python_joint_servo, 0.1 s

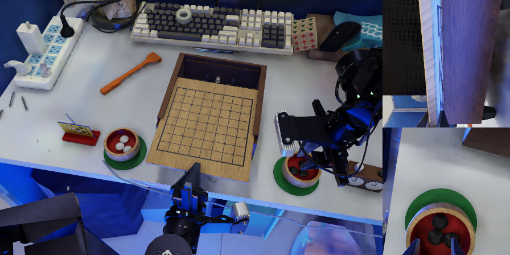R joints 7 121 100 -68 -18 -93, 406 -202 69, -4 31 -95, 99 16 1, 25. L joints -61 128 44 86 -55 93, 342 -2 95, 100 -9 -1, -1 0 -100, 6. Camera 75 -28 605, 57 8 -82, 13 -99 0
right.servo_j([0.128, 2.117, 1.753, -1.180, -0.314, -1.619])
right.gripper.move(0.025)
left.servo_j([-1.069, 2.235, 0.773, 1.498, -0.955, 1.618])
left.gripper.move(0.006)

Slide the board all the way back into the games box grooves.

right.gripper.move(0.026)
left.servo_j([-1.043, 2.248, 0.798, 1.486, -0.923, 1.618])
left.gripper.move(0.000)
